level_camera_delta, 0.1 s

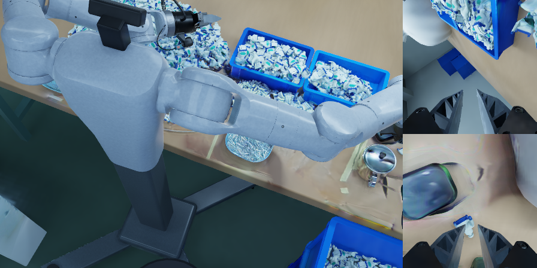R 620 1181 573, 40 91 -7, 91 -40 -6, 16. L 47 1038 934, 91 24 35, -39 81 45, 18. Camera 1225, 0 89 45, 100 0 0

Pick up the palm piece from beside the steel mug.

R503511501501500500499 L500500500500500500501
